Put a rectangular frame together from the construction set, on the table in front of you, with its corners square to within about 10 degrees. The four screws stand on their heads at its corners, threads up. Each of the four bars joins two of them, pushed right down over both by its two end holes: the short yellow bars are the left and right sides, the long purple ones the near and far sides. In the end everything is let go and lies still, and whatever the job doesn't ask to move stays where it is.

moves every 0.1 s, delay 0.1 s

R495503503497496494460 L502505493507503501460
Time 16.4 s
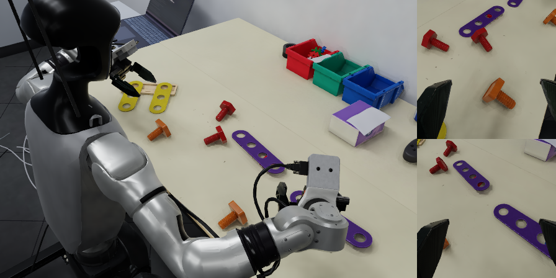C539 R544640390504543590599508492084e497628340 L459644483583544465464493407084e394630462

R489506507494491487460 L504511486515506501460
R485507510492488482472 L505513483520509502472
R485507511491487481491 L505512484521511503491
R485508510491486482500e495495493 L504510487521512504500e494492500
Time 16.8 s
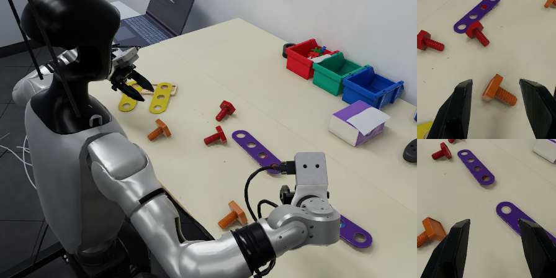C539 R540642392501550587600492504044e495628339 L460648479579552467457509410043e393630460

R485508510491486482500e496493493 L502511488520513504500e495490501
R485508509491485483500 L501509490519514504500
R485506510491485483500 L501509491518514504500
R487507506490485483500 L500508493518514505500
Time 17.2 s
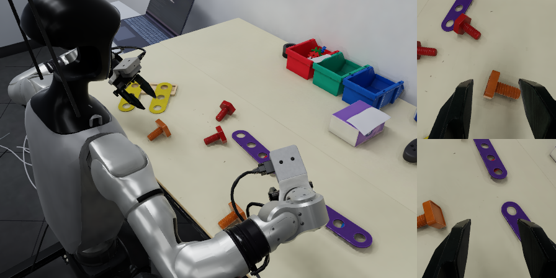C539 R535645395497558582595477520044e494627337 L460651475572561468444524420043e391628460

R486508505489485483500 L500507494519515504500
R487508505490485484500 L500507496518515504500
R487508504489485484500 L499507496518516504500
R488507503490485484500 L499506496518516505500
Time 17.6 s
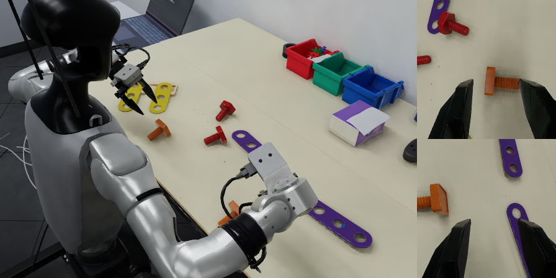C539 R530648396496569572582462542044e494625336 L460653473563572471429537440043e392626462

R488507503489485484500 L499506496518516505500
R488507503490484485500e502488497 L499506497517516504500
R488507502490484485500e502488498 L498506497517516504500e501488505
R488507501490483486500 L498506498517516504500e501487504
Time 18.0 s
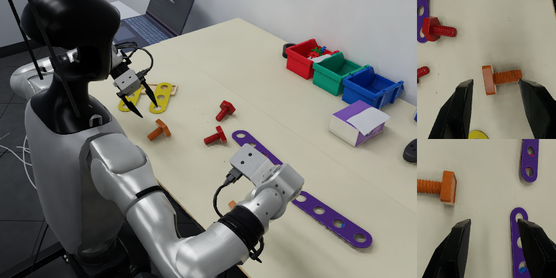C539 R526651397497579561565455561044e494622336 L460655472554581475418543463043e393624463

R488507502490484486500 L498505498517516504500
R489507501490484486500 L499505497516516503500
R489506501491483485500 L498505498517516503500
R490506501491483485500 L499505499517516503500
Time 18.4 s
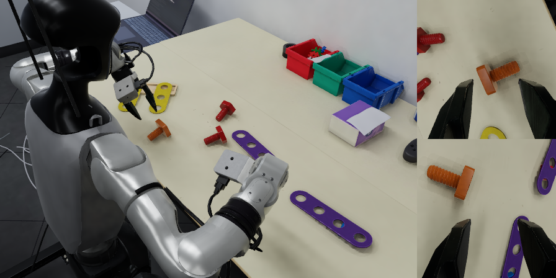C539 R522653397498585552547454576043e495619336 L459657471547586481412544485043e394621465

R490505501491483486500 L499505499517516503500
R490506501490483486500 L498505499517515504500
R490506500490483486500 L497505499518515504500
R490507500490483486500 L498504500518516503500
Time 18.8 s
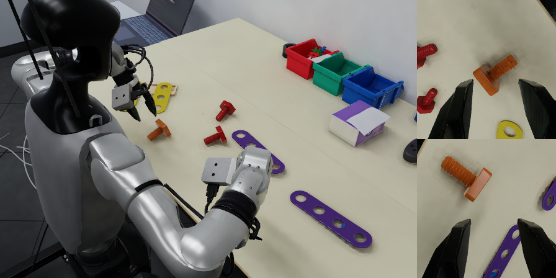C539 R518655398503590543522458588043e496617336 L459658470541591490410542511043e395620466

R490507499491483486500 L499504500517516503500
R490506499491483486500 L499504501517516503500
R490506499491483486500 L498504500517516503500
R490506499491483486500 L498504501517516503500
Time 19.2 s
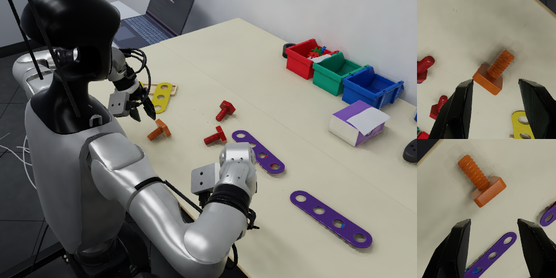C539 R514657398512593533494467594043e497616337 L458660469536593502414533539043e396619466

R490507498490483487500 L498503501517516503500
R490507498490483487500 L499504501517516503500
R490508498490483487500 L498504500517516503500
R490508497491484487500 L499504500516515503500
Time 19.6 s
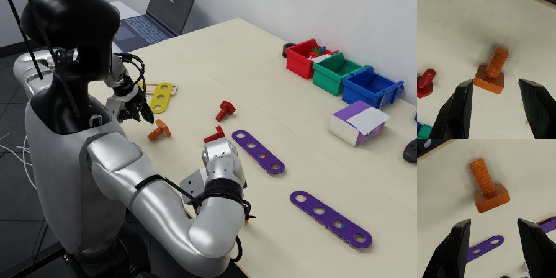C539 R511658398520594527473479594043e499615338 L457661469535593512422522558043e396618467

R491508498492486489500 L499503500514514502500
R493506498494488491500 L499503501512511502500
R493506499494489492500e503500504 L499503500511510501500
R493506498494488491500 L499504500511511502500
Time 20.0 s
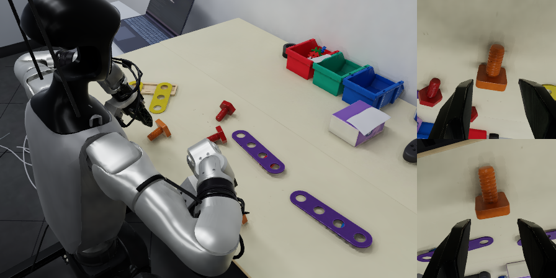C539 R508660397528593524455490589043e500617340 L457662469535591521432510573043e396618467

R494505499495491493500 L500503500509508501500
R495505498496494496500 L499503500506506501500
R497503500498496497500 L500501500504503500500
R498502499499497499500 L500501500502502501500
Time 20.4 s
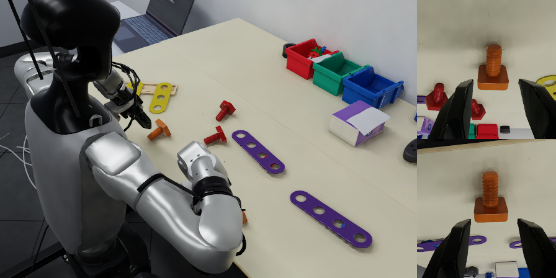C539 R507661397533592522446499584043e501617341 L457662469537589526439502579043e396619467

R498502500 L500501501
hold
L499502501
L499502501
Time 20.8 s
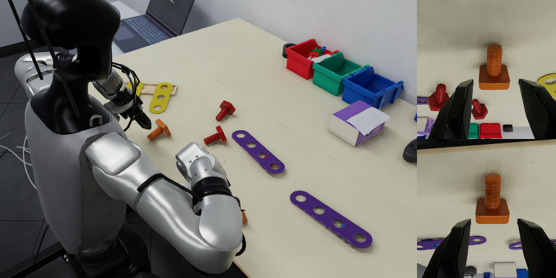C539 R507661396534592522445501583043e501617341 L457662468537589527440501580043e397619467

L499502501
L499501501
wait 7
R503514501500501500500 L506513506
R506528501 L512525511
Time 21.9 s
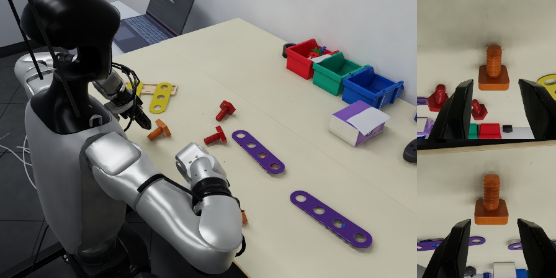C539 R506662397533592522445500583043e501618341 L457663469537589527440501580043e397620467

R509533500 L514530513
R511529499498502498500 L510529512
R508521500 L507521508
R506516500 L505515505
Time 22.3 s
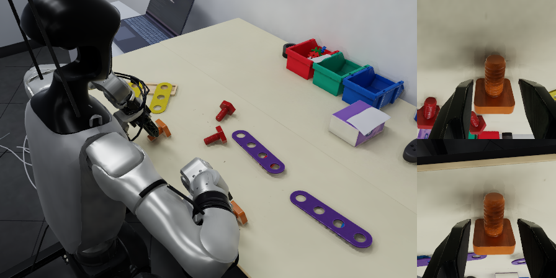C539 R508672397533592522446499584043e499624342 L461672472536590526439501579043e400627467

R504508499500500498460 L503508503501501500460
R503504499500500499460 L503503501501501499460
R501501500500500499471 L503500500501501499471
R501500500500500500482 L502500499500501499481
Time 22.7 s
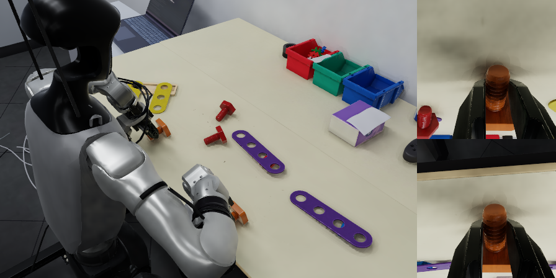C539 R509675397534592521446500584019e499626342 L462675473536589527440500580020e401629466

R501500500500500500482 L501500499500501500481
R501500500500500500482 L501500499500501500481
R501493500 L501492499
R501484500 L501483499
R500476501502502506490 L503476498493498498490
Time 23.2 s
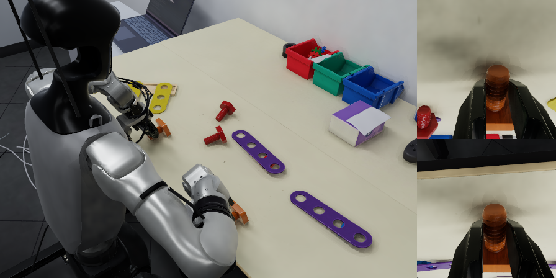C539 R509674397534592521446500584019e499625342 L461675474535589527440499580020e401628466

R499472503505505511490 L506473497487495496490
R498480504508507517490 L506481497481492495490
R497487506509508520490 L507488498479491494490
R498493506509508521490 L507493498479490494490
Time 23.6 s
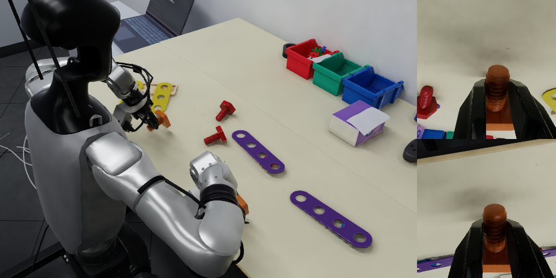C539 R509667397523594524451490586019e500619341 L462668474536592517434512574020e402624468

R498493506509508521490 L508493499479490494490
R499493505509508520490 L508492499479490494490
R499493505508509520490 L508492500479490494490
R499493506508509521490 L508492500479489494490
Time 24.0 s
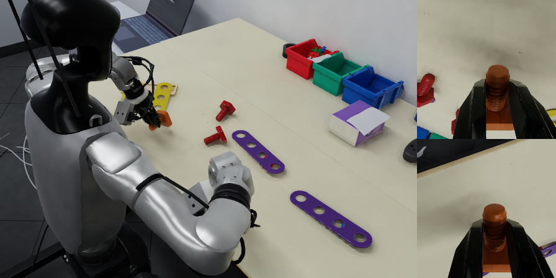C539 R507666399502595532464471588019e500616340 L463667473539592499426532560020e402623469

R499493507508508521490 L508492500479489493490
R499493508508508522490 L509492498479489493490
R498493508508508522490 L510492498479489493490
R498492509507508522490 L510492498479488493490
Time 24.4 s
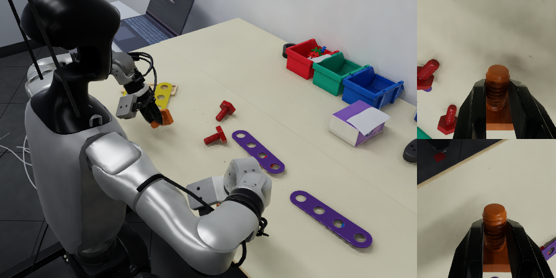C539 R507665401483590540481457588019e501617341 L465666474545588484421547539019e403623469

R498492509507508522490 L510491499479488493490
R498492510506508522490 L511490499480488493490
R498492510506509522490 L511491499480488493490
R498491511506509521490 L512490500480487493490
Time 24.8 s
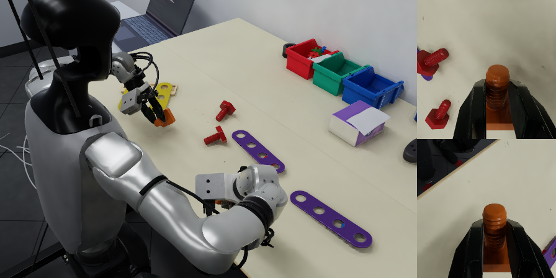C539 R505663404462579549504448586019e502621343 L467665474554579471420559511019e404625468

R498491512506509521490 L512490501480487493490
R499491514505509521490 L512491501480486494490
R499491515505509522490 L512491501480486494490
R499491516504510522490 L512491502480486494490
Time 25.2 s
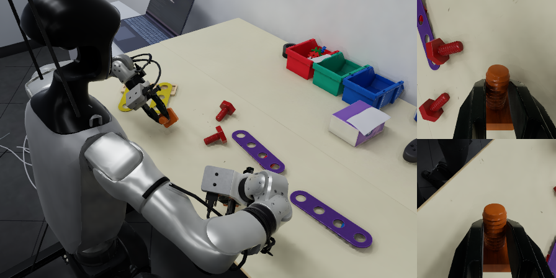C539 R504662407451567556522448582019e502625346 L470664475562570464423562488019e404627468

R499490517504511522490 L512490502481486493490
R499490518503511521490 L513490503481485493490
R499490520503511521490 L514489503481485493490
R499490521503512521490 L516488504481485493490
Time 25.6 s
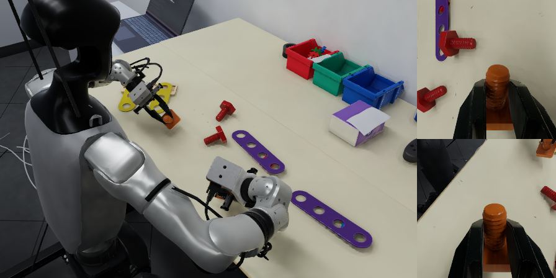C539 R502661413442551564544454577019e502629349 L473664475571559462430559461019e404630467

R499490522503512521490 L516488505482485493490
R499490524503513520490 L517488505482484493490
R497491525502512520490 L518488505482484493490
R496491526502513520490 L520487505482484493490
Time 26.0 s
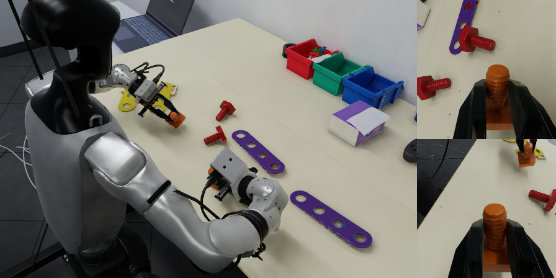C539 R501659420441536572564466569019e502632351 L477662476580548465442551437019e404632466

R496491527502513520490 L520487506482485493490
R496490528502514520490 L521487506482485493490
R496491528501513520490 L522488506482485493490
R495492529501514519490 L525487506482485493490
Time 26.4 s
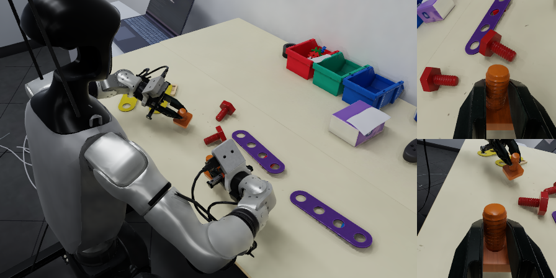C539 R499658429447522581580482557019e500636353 L483661478589537472458538418019e406635464

R495493529501514519490 L526487507482485493490
R496502521502510514490 L529485508482485493490
R498512514502506509490 L530486508482486493490
R502513507501504504490 L531486508483488494490
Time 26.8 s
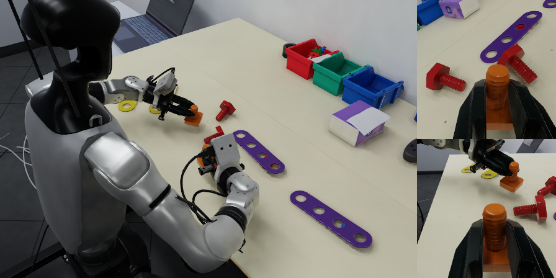C539 R497659437455512588589499546019e498640356 L491660481595527482476521405019e409639463

R503508503 L528488507484490495490
R502503501 L523490507487491496490
R501499502 L515491504492495496490
R501497502 L510495503496497496490
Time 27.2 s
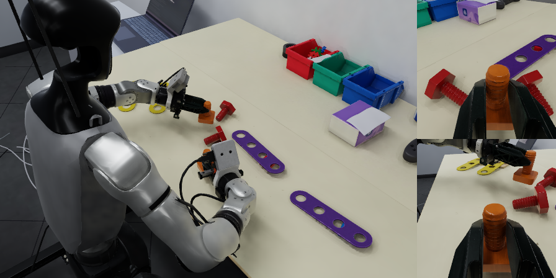C539 R497663438457512590590501543019e497642357 L500659483597522490489503401019e416641462

R501496502 L507498501498499497490
R500496502 L508499500499500496490
R500496502 L508498500500500496490
R501496502 L508499499500500497490
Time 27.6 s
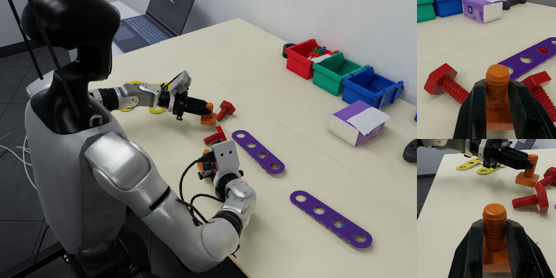C539 R497663438457512590590501543019e497643357 L501661484597521492492499400019e417642462

R501496502 L507497499500501497490
R501496502 L507496498501501497490
R500495502 L507496498501501497490
R500495502 L506494497501501497490
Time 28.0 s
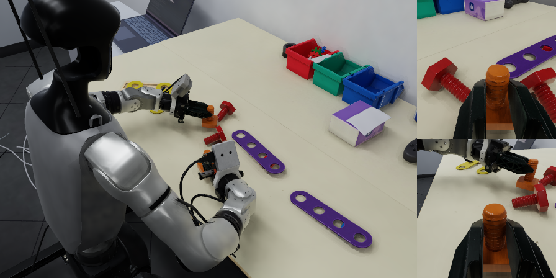C539 R497663438458512590591502542019e497643358 L501664484598521493493498400019e419643461

R500495502 L506493498501501497490
R500495502 L506490497501502496490
R500495502 L506490497501502497490
R500495502 L506490497501502497490
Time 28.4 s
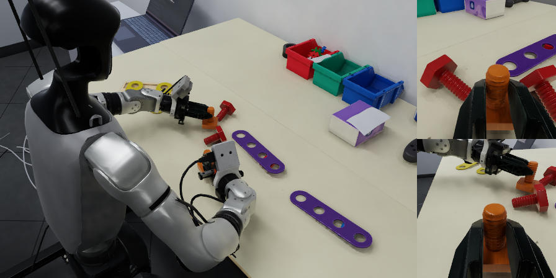C539 R497663438458512590591502542019e497643358 L501665484598521493493498400019e419644461

R500495502 L506489497501501497490
R500495502 L506490497501501497490
R500495501 L506489497501501497490
R500496501 L505491498501501497490
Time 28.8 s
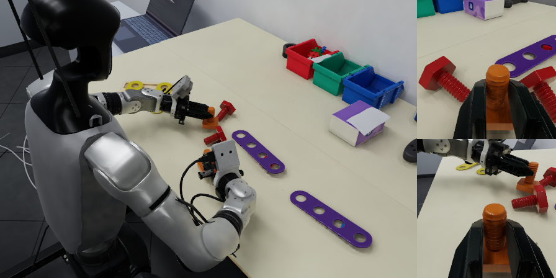C539 R497663438457512590590501543019e497643358 L502664484598521493493498400019e420644461

R501497501 L505491498501502497490
R501498500 L505490498501502497490
R501498500 L505490498501501497490
R502498500 L506489497502501497490
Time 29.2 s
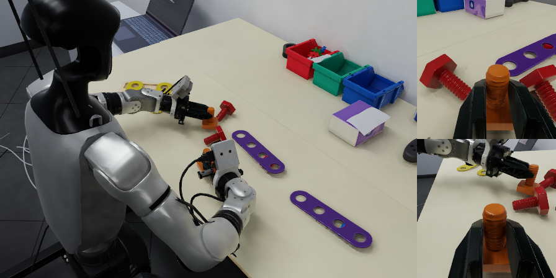C539 R497662438457511590590501543019e497643358 L501665484597521493493498400019e420644461

R502498500 L506489497502501497490
R502498500 L505491497501501497490
R502498501 L504491498501502497490
R502498501 L504491498501502497490
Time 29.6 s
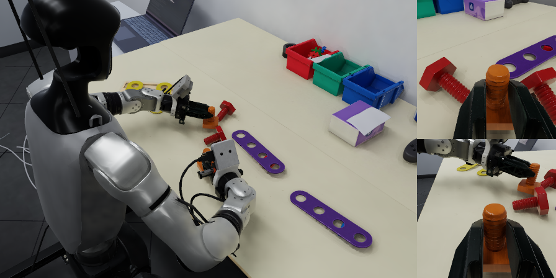C539 R497662438457511590590501543019e497643358 L502664484598521493493498400019e420644461

R502498500 L504492498501501497490
R502498500 L505490498502501497490
R502498501 L505490498502501497490
R502498501 L505490497501501497490
R502498500 L505491498501501497490
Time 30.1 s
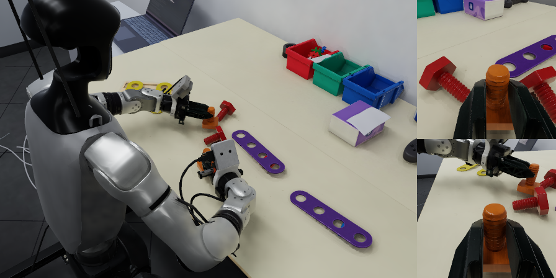C539 R497662438457511590590501543019e497643358 L502664484598521493493498400019e420644461

R502498500 L505491497501501497490
R502498500 L504492498501501497490
R502499500 L505491498501501497490
R502498500 L505491498501501497490
R500504507 L495482494501504497490
R499511513 L486473489501508497490
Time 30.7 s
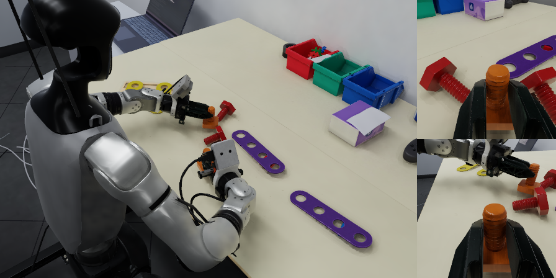C539 R497662439457511590590501543019e497643358 L501664484598521493493499400019e418643461

R500513511 L475473484500512497490
R501513503 L471479480500514496490
R501509499 L471484481500513496490
R500506500 L470486481500514495490
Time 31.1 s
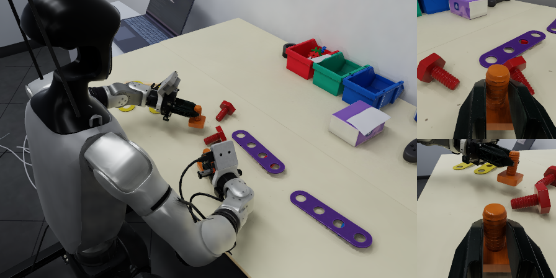C539 R497666442458510590591501542019e496645362 L491661480596522481481498402019e410641462

R500506500 L469488482500514495490
R500505500 L470490483501513495490
R500503500 L481496489501509495490
L491503494501506495490
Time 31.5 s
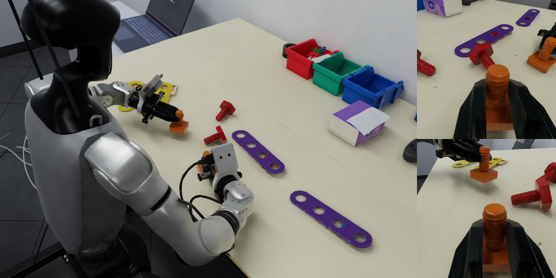C539 R497667442458511590591501542019e495645363 L480661474592521467467497406019e403639460

R499501500500500500525 L498505498501502496490
R499501500500500500525 L499504499502501498490
R500501500500500500520 L502498498502502498490
L502498498
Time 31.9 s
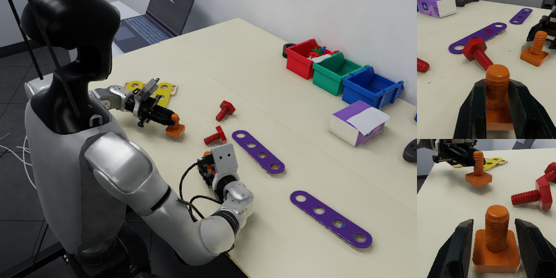C539 R497667442458510590591501542040e495645362 L478663473592519465464498407019e402641459

R501491498 L502496498
R501480496 L503494499501501497490
R512471497497504501500 L503494499501501497490
R523469500495508502500 L503494499
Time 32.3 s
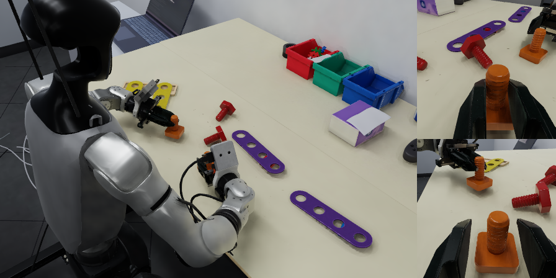C539 R497664441458512590591500542042e497644361 L477664473591520464464498407019e402641459

R533481507492514503500 L503494499
R537492513490517503500 L503494499
R537501515489520503500 L503494499
R535503513488521502500 L503494499
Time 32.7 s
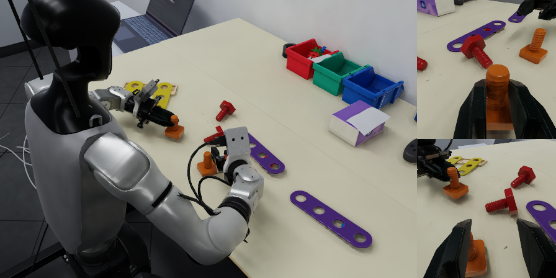C539 R507659443472520594596505528042e500639359 L477664473591519464464498407019e403641459

R530504511489522503500 L503495499
R525503510489521503500 L502496500
R520503509490521503500 L502497500
R518502508490521503500 L501498501
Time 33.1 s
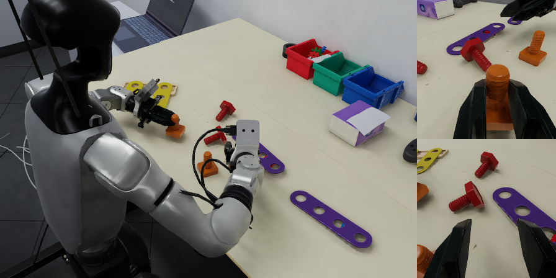C539 R517661447495533594599510502042e502638362 L478663472591518463463499407019e403641459

R514502507490522503500 L501498501
R513502506490522503500
R510502505490521503500
R510502504490521503500
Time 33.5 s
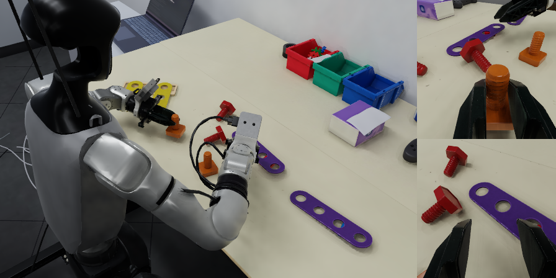C539 R521663450517544588596512476042e502639367 L478663472591518463463499407019e403641459

R508502503490521503500
R507502503491521503500
R506502502491521503500
R507502502490521503500
